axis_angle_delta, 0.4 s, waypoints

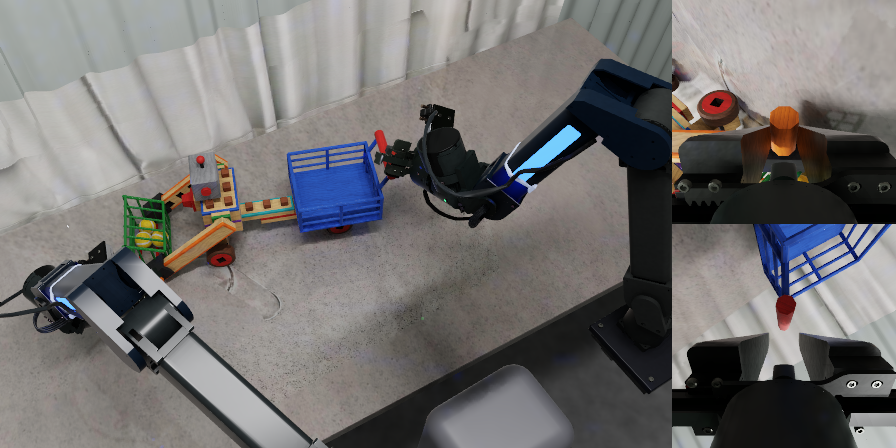R 445 -122 189, 90 -4 -43, 27 82 50, 32. L 502 329 31, 30 -68 -67, 24 73 -64, 22. Camera -169 354 1037, 51 -29 -81, -51 -86 -1

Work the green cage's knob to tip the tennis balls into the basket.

right position: 0.3 0.2 -0.4; rotation: 0.84 -0.32 -0.44 0.5; gripper: 3.1
left gripper: 0.0
